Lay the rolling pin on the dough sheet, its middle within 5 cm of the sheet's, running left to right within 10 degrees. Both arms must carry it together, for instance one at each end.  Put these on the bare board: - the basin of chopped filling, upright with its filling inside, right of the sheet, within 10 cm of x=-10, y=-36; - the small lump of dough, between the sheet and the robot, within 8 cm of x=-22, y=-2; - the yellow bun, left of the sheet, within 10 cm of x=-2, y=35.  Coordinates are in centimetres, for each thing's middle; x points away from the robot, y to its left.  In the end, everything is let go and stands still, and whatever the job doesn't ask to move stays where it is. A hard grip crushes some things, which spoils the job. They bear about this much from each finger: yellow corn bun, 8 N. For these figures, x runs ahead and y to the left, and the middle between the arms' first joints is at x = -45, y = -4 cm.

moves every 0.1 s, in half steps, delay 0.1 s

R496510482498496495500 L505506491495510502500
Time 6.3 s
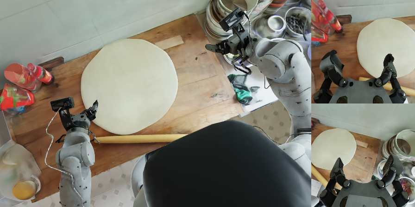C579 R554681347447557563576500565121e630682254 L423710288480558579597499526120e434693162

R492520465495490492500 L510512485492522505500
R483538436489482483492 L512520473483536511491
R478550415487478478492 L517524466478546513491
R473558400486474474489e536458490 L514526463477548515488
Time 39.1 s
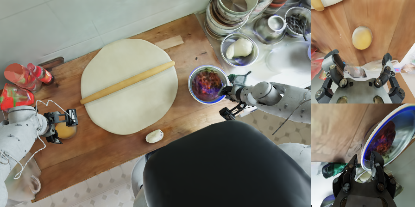C579 R578746308463590524425456550038e647639253 L391735263500600500524500403113e407613215

R527422484
R532410482
R526426486
R518450492
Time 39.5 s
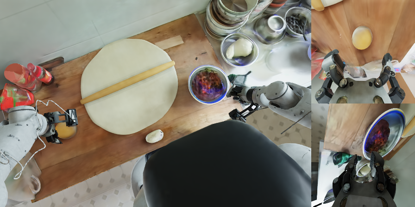C579 R584733304463590523425457550038e650632240 L391735263500600500524500403113e407613215

R505474498
R501490503e498488499
Re500492506
hold
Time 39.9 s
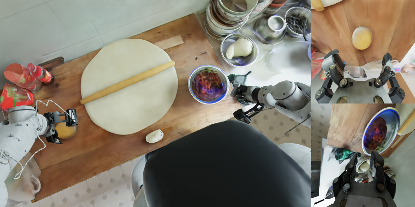C579 R585728303463590524425456550038e650629235 L391735263500600500524500403113e407613215

hold
hold
hold
hold
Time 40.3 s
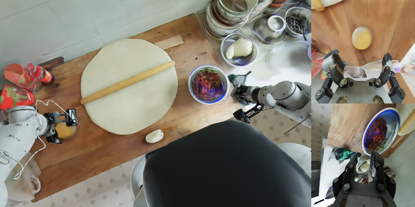C579 R585728303463590524425456550038e650629236 L391735263500600500524500403113e407613215

hold
hold
hold
hold
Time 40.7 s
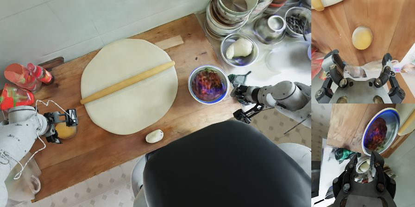C579 R585728303463590524425456550038e650629236 L391735263500600500524500403113e407613215

hold
hold
hold
hold
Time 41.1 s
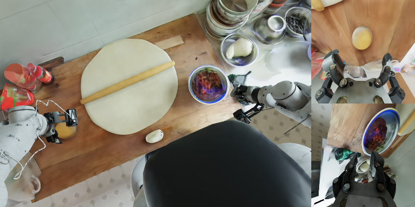C579 R585728303463590524425456550038e650629236 L391735263500600500524500403113e407613215

done
